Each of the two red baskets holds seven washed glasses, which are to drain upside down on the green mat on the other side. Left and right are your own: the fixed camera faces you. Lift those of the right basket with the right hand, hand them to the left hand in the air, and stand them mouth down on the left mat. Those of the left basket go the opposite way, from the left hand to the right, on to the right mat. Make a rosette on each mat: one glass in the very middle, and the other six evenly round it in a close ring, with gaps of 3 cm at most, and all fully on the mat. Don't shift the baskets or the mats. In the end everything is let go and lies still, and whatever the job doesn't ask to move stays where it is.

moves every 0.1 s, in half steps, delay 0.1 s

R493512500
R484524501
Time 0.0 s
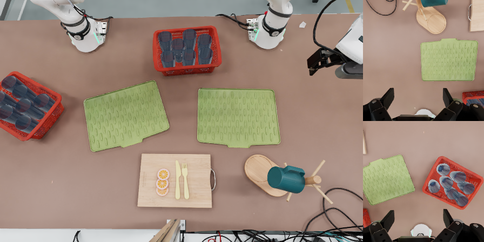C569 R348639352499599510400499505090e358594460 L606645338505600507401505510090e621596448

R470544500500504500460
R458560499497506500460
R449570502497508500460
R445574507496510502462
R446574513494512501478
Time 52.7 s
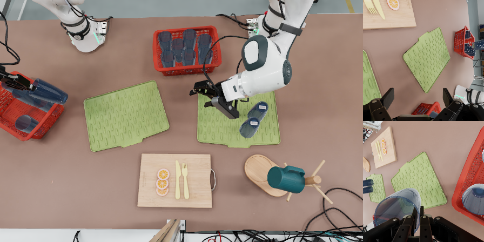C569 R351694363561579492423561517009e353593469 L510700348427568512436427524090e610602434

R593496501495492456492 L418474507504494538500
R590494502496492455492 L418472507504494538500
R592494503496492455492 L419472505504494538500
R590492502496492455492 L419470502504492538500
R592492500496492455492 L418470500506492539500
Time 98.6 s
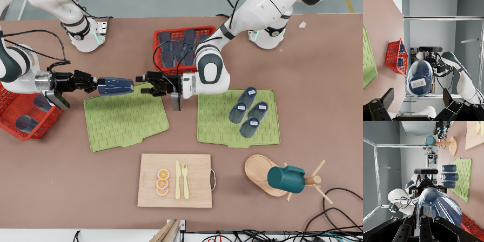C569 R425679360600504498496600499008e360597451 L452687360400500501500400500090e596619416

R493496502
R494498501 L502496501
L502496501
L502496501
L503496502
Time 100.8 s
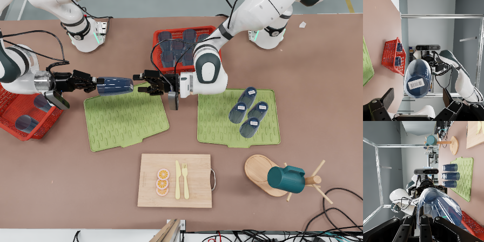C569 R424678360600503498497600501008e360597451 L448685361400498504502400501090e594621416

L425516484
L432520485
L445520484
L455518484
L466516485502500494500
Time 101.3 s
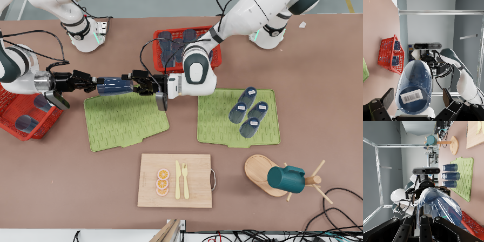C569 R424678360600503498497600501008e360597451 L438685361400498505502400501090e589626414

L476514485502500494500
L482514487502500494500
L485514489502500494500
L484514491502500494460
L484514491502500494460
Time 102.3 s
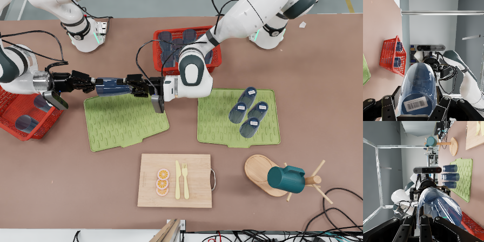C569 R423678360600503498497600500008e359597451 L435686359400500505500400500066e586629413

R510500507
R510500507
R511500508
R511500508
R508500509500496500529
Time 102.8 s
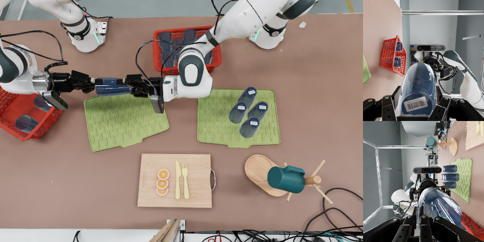C569 R423678359600503497497600500008e359597451 L435686359400500505500400500066e586629413

R508500509500496500529
R496500509500496500529 L512500501
R480500507500498500518 L529498501
R454500506500500500505 L556496499
R432500502 L581496498
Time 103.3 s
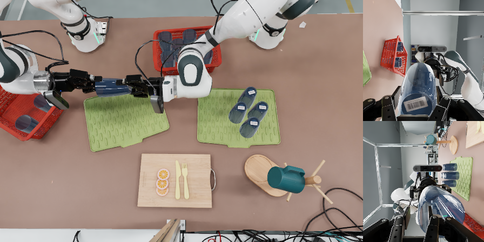C569 R423679361600504499496600500037e359597451 L435687359400501505499400500066e586629413

R411502499500502503500 L604494500
R402504495501502506500 L620492506
R402508492502504514500 L626494508495504496490
R405512490505506521500 L627496513492506491490
R409516488506506529500 L624498514488510479490
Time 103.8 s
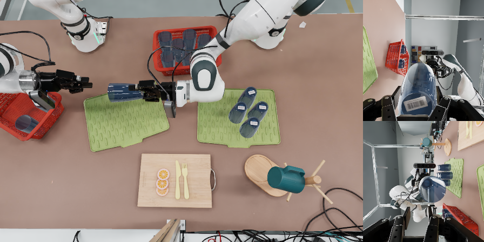C569 R409680361600509499491600501037e356597451 L448690354400502504498400499066e592625413

R412518488507508535500 L622500513488512472490
R413516486506508539500 L621500511488512466490
R414514489505510541500 L620502509487512463490
R412512488503510540500 L620508509487512461490
R411514489504510538500 L620514506486510458490
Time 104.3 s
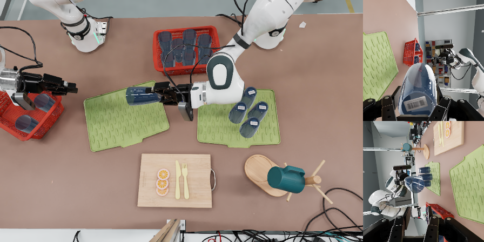C569 R393686358595532497468595506037e354596455 L465692351403521511480402508066e599617417

R410516491504510538500 L618516505486510458490
R410518491506512539500 L618516505488510459490
R411518489506512539500 L618518505488510459490
R413518491506510539500 L618518505488510459490
R413516491504510538500 L617518506488510459490
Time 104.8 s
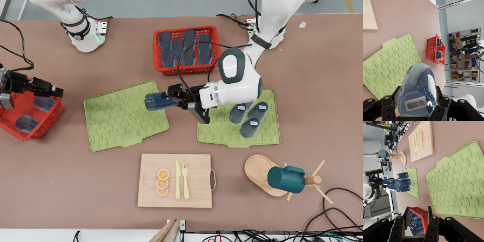C569 R377691356583556495445583511037e353595459 L483696346413547514455413519066e603611423

R413518491504510538500 L616518508490512460490
R412518492504510538500 L615518512491512458490
R412518492506510539500 L615518515492512460490
R413518493506510539500 L615516515492512460490
R414518492504510538500 L615516515492514460490
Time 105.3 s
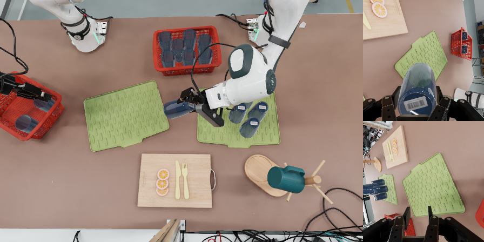C569 R361696353565576494426565517037e353594460 L500700341430570513435430531066e604608426

R416518493506508536500 L615516515492514460490
R416518493506508536500 L615516515492514460490
R414520492507508538500 L614516514495512459490
R415522490506508539500 L614516514495512459490
R414526489506508539500 L615516512495512459490
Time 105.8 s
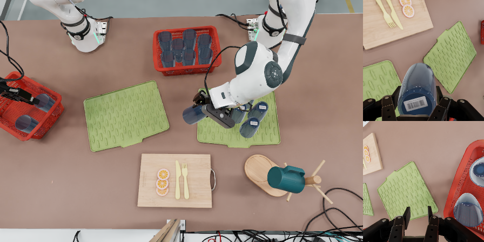C569 R345699351544590495413544523037e353594460 L517705337452587509422453542066e605606429

R415528487507508538500 L615514510495512459490
R413532486507508538500 L613518511495512459490
R410534484509508539500 L613522511495512459490
R409538483509508539500 L608534515495512459490
R409540483510508537500 L607542516496510458490
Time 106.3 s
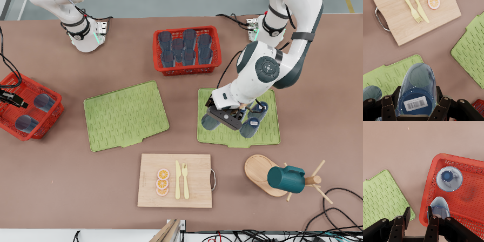C569 R330702350519598496406519528037e354595459 L533709332477597503416479551066e605606430

R410540481508508530500 L599558521498508462490
R408540480507506525500 L592570523499508467490
R409542483505504516500 L581584525502506477490
R412542485505504511500 L569588524503502485490
R427538488505502506500 L558572523506500492490
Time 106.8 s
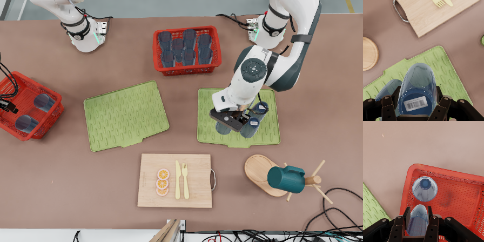C569 R316708347502600498405502532037e353596453 L545719331497600498417499556066e604607429

R440538491 L551562522506500495490
R452538492 L545552523506500495490
R460538493 L544546525506500495490
R465536494 L544542525505500496490
R471532496 L542534524505500496490
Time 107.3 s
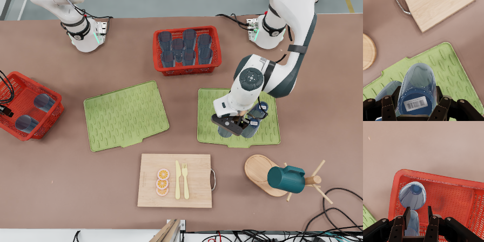C569 R308712345499600500406499533037e352598447 L548729331498600498417500556066e603609426

R475530497 L542530524505500496490
R481528499 L541528525505500496490
R484530498 L541528525505500496490
R487530498 L543528526505500496490
R488530499 L543528526508500496490
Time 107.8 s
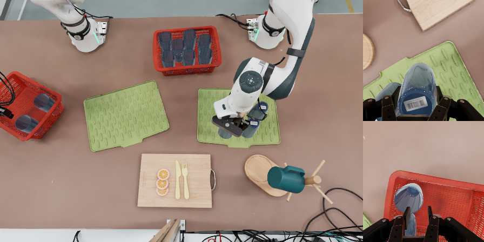C569 R306716345498600501406498533037e352599445 L549733331498600497417500556066e602610424

R490526500 L541522525508500496490
R490522500 L539516524507500498490
R490518500 L538512523505500496490
R492516501 L538510523505502496490
R492516501 L538510523505502496490
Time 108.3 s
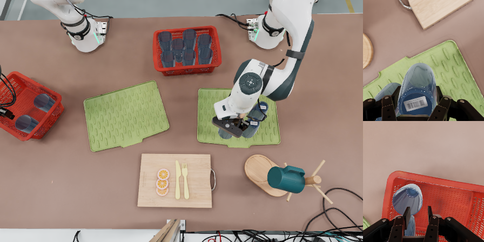C569 R306717345498600501406498533037e352600444 L549735331499600498417500556066e602610424

R492516501 L537510524507500498490
R492514501 L533508522507500498490
R493512500 L526500519
R496506499 L514494515
L505488514
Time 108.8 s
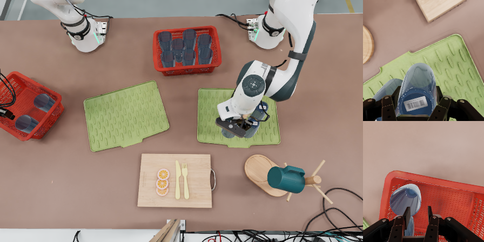C569 R305719345500600501405499532037e351600443 L554737332500600500416500555066e603610423

R502496497 L500488510
R502496497 L498490509
R503496500 L498494506
hold
L497504500
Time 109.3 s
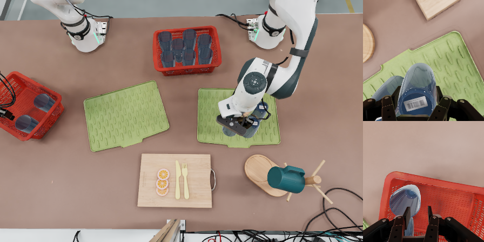C569 R304719345500600500405500532037e351601443 L554735334501600500417500556066e604609425

L498504499
L497504498
L497504498
L497504498
L497504498
L497504498
L497504498
L497504498
L497504498
L497504498
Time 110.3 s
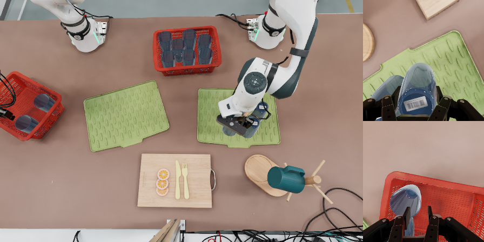C569 R305719345500600501405500532037e351601442 L554735334500600501417500556066e604609425

R502512501 L497510498
R500526500 L498518496503500500490
R500542500 L498522496
R500556500 L496522495
R500566497 L496520492
R498570496 L494516488
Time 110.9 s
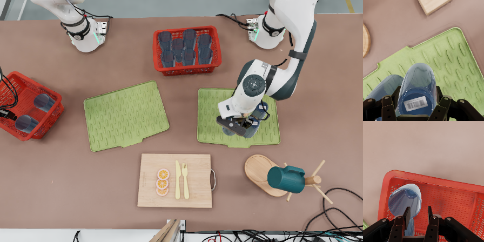C569 R305723346500600502405500533037e351602441 L555739336501600503417499556066e603610424

R499568494 L494512488
R499564494 L492510487
R498552496 L495506486
R498544496 L495504486
R497530498 L495502486
